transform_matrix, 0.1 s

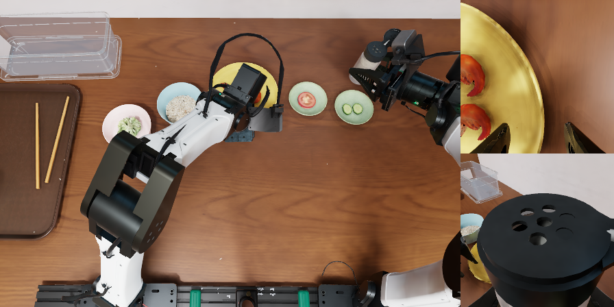R 448 -222 228, 62 75 -25, 77 -64 -1, 37. L 411 4 42, 36 -20 -91, -93 -1 -37, 37. Camera 61 35 790, 34 0 -94, 1 -100 0
right matrix: 0.169 0.769 0.616 0.448 0.189 -0.639 0.746 -0.222 0.967 -0.010 -0.254 0.228; gripper: 0.037
left matrix: -0.058 -0.931 0.361 0.411 -0.980 -0.015 -0.197 0.004 0.188 -0.365 -0.912 0.042; gripper: 0.037

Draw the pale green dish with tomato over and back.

right matrix: 0.180 0.769 0.613 0.448 0.188 -0.639 0.746 -0.222 0.965 -0.019 -0.260 0.224; gripper: 0.000
left matrix: -0.075 -0.912 0.404 0.409 -0.967 -0.032 -0.251 -0.013 0.242 -0.410 -0.880 0.082; gripper: 0.038
